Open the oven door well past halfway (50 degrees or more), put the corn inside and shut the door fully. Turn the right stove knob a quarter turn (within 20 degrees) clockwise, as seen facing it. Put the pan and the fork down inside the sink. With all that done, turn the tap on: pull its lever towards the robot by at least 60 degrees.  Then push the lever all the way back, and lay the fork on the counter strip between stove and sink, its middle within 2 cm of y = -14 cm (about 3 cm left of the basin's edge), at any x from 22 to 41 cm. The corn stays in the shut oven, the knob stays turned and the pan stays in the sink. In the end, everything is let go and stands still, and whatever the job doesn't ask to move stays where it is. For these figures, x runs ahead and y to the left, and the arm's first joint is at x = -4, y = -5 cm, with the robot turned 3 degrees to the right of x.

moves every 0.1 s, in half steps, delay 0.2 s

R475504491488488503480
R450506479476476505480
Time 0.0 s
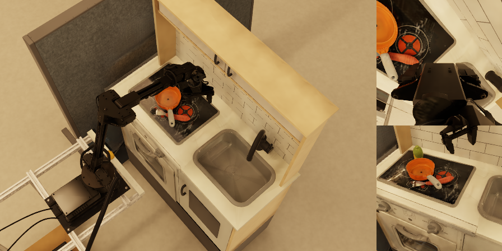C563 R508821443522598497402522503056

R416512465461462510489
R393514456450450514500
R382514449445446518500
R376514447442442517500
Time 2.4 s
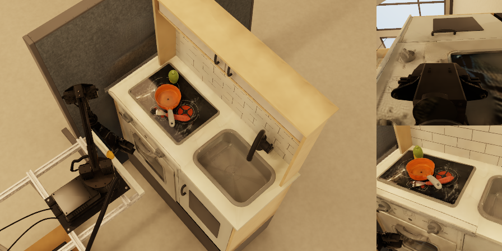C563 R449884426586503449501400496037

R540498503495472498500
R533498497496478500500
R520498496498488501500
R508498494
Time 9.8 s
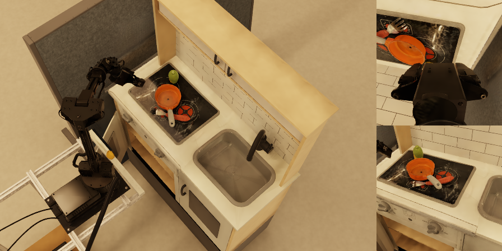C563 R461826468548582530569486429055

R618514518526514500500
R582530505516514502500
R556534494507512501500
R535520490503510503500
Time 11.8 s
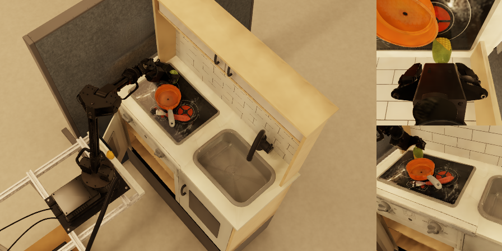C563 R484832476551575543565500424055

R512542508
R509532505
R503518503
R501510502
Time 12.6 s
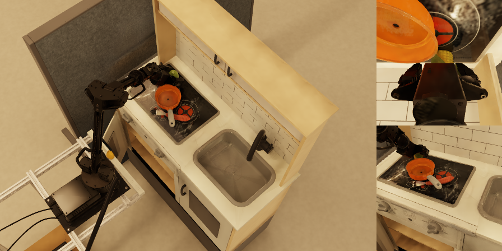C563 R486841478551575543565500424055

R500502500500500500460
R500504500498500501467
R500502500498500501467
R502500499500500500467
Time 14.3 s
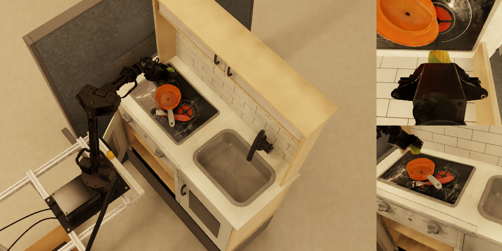C563 R479830471553577535562493422034

R401484407477508497490
R399486408480506498490
R406496409480506499490
R412504413482504499490
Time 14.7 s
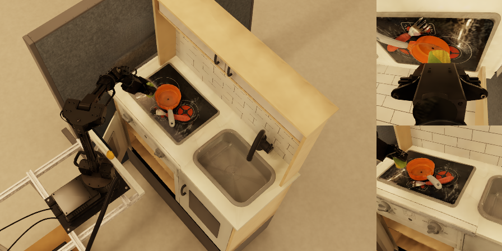C563 R465828455557581517554480418034

R432522429482502499490
R448538442482500499490
R466558454484500498490
R475574461487500499490
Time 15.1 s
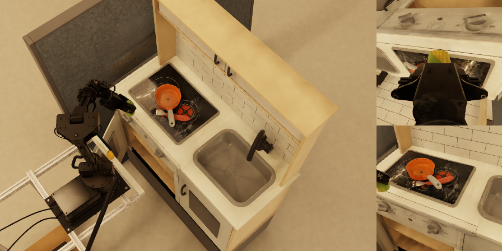C563 R450831440557582505550470418034

R495600463483504501490
R512618467483508501490
R521626472482508503490
R523628477483508505490
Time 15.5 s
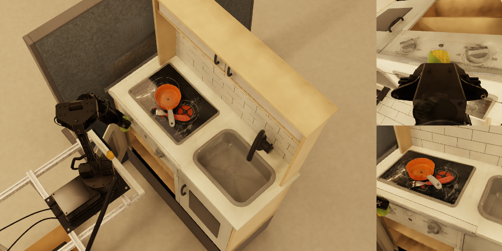C563 R446847433556583497546465418034

R527630480487508505490
R529632481489506505490
R529622492498502501490
R528612495507498495490
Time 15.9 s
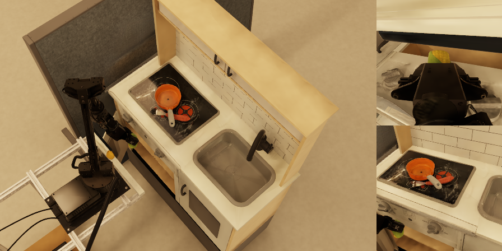C563 R451872430554584488544460420033

R528590504518492491490
R529576512526488485490
R528550521539486480490
R526536526552484479490
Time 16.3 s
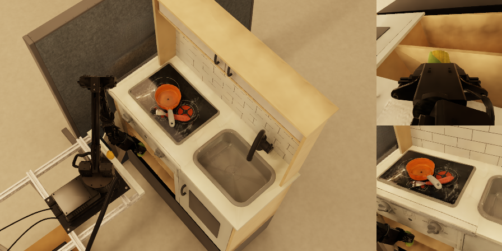C563 R456892432556583500546469417033

R522518528549488482490
R521510526541492485490
R521508526530496490490
R521512524519500494490
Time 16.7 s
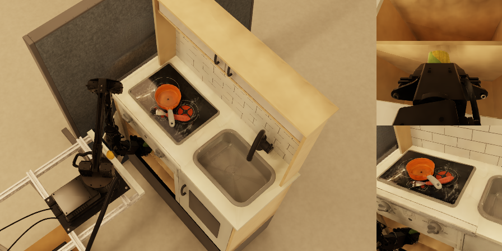C563 R462898439566566535551493414033

R514516518510502498490
R509520511504500498490
R504514505
R501504502
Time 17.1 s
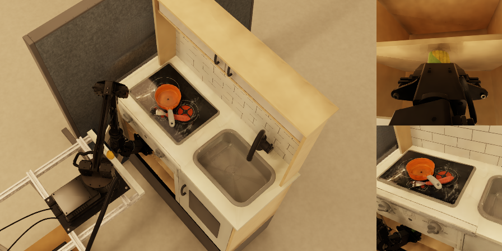C563 R465901442568562539551499414033

hold
R500500504
R500500504
hold
R497498503501500502523
R494494502501500502523
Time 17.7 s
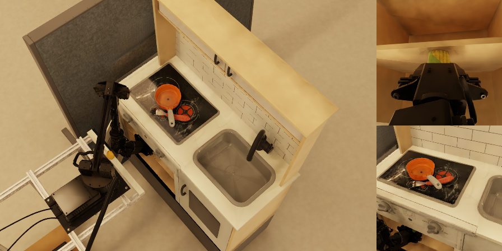C563 R465902442568562539551499414033

R493494503503500501519
R493492505
R485488495500502504500
R478486488497504508500
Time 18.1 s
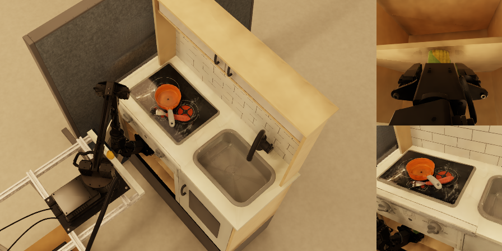C563 R465902442568562539551499414055

R469482489492502512500
R466482481485504515500
R465482482471502519500
R462482486457498522500
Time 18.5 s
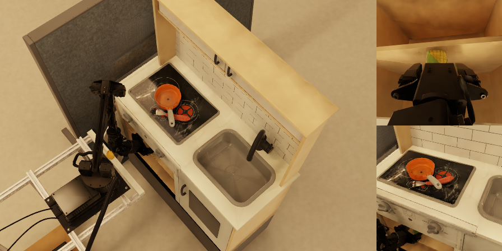C563 R461900441565567536549500413055

R459464491453496522500
R459450491455498521500
R461436499467498516500
R463430505479498513500
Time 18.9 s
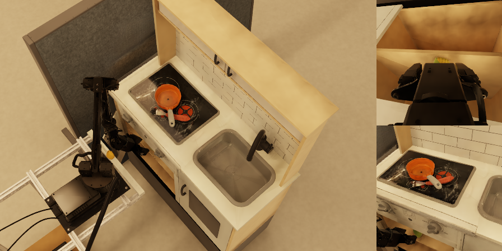C563 R455897436554584510550478416055

R466424507485498506500
R467418509489498500500
R456412520496494495500
R448410530501492491500
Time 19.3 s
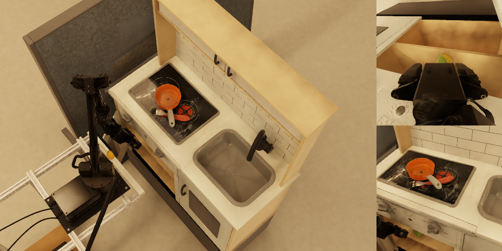C563 R448884436548588493552466422055

R440416542502488488500
R436430550504486488500
R436460544504486483500
R436484533505488481500
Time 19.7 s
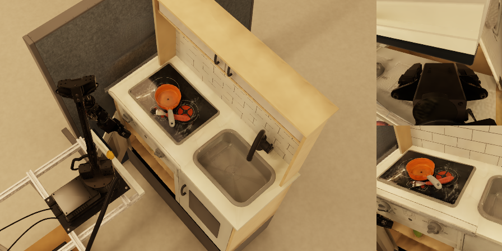C563 R440869439555583491552457426055

R440512518501488476500
R446530510497486471500
R458542492491488467500
R465548478487494464500
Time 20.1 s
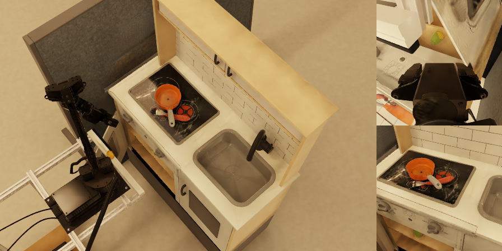C563 R430866446567574497550451429055

R480536473483498470500
R490520476482500477500
R505506481482508483500
R512500488483514490500
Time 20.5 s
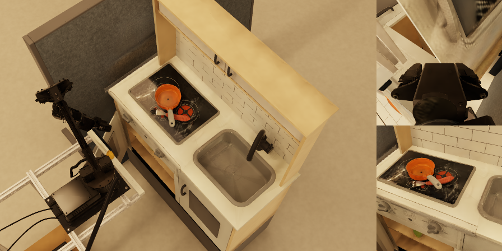C563 R426873444582557494540435435055

R508498492490510496500
R503498497
R500498496
hold
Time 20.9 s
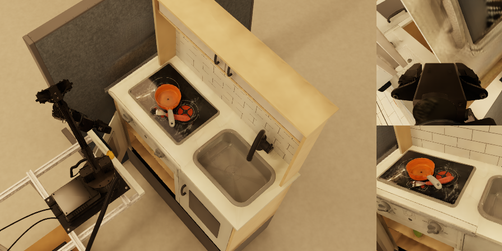C563 R427873442585550486533428439055

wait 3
R506498493491506495500
R511496491485510491500
R525494481473514487500
R538492471462518486500
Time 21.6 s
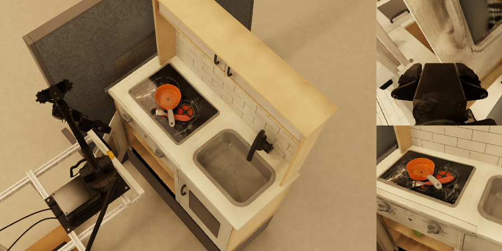C563 R427873442586549483531425441055

R554492463462514486500
R565492458464508487500
R569496458470504491500
R568500459476500495500
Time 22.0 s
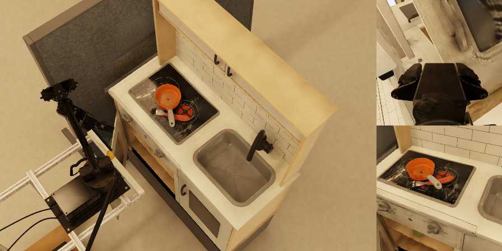C563 R432871439587538468521413456055

R565500469482496499500
R563498474487494499500
R561500479489492500500
R563500480492492501500
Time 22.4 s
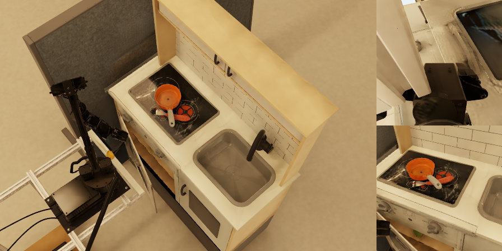C563 R446870431589526462516405472055

R556502483494492502500
R547502487496494502500
R534502493499494503500
R527502493499494503500
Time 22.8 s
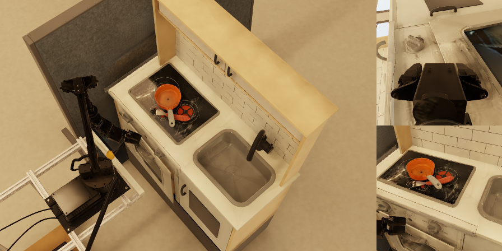C563 R456870429591524466517404478055

R518502497
R512502502
R509502505
R507502506
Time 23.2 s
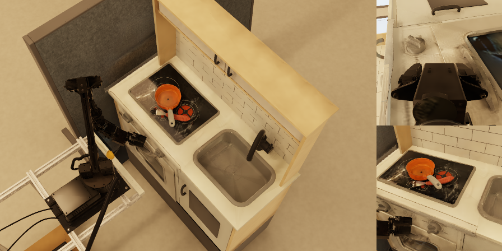C563 R459870427591524467518404481055

R507502506
R506500504
R506500504
R506500504
R504502505
R507502506
R504502505
R506500504
R506500504
R504500505
R490498502504508498500
R477494497504518498500
R484490472491526489500
R492488460476528479500
R505482455463522472500
R516480450452518468500
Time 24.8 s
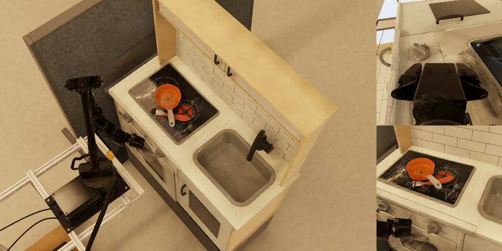C563 R458868423587515454508402483055

R527480456449508465500
R533480460449502465500
R541486468458492476500
R545492473468486490500
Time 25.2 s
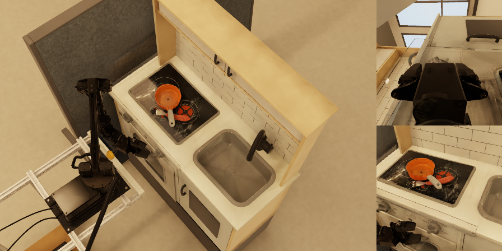C563 R464862414583476450482403518055

R537494480480486498500
R531498485488486503500
R514498492493492503500
R500496494
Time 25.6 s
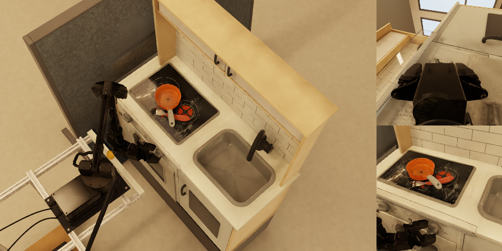C563 R472863413587468462477406526055

R496496500
R496496500
R496496500
R496496500
R496498500
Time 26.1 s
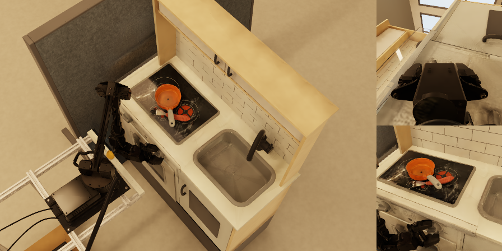C563 R474863412588468464477406527055

R496498502
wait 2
R500500500500500500460
R498500501500500500460
R499500498500500500460
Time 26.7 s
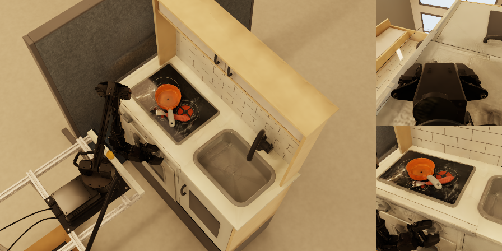C563 R474862412588468464477407527049

R500502500502500499461
R500502500500500500461
R500502500500500500461
hold
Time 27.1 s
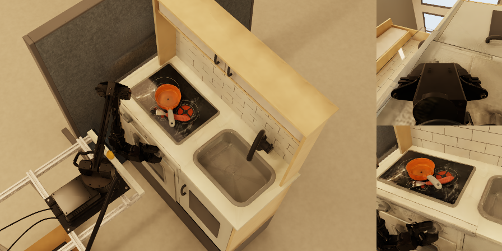C563 R474862412587466465476407528039

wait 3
R499500503510498509490
R497500508519498516490
R496500506530498525490
R499500507536498530490
R499500507540498533490
R497500508542498534490
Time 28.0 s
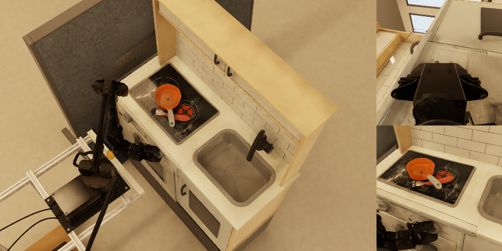C563 R474862412590482461487402515039

R498500501542500534490
R499500498541502535490
R499500498542502534490
R497500499542502534490
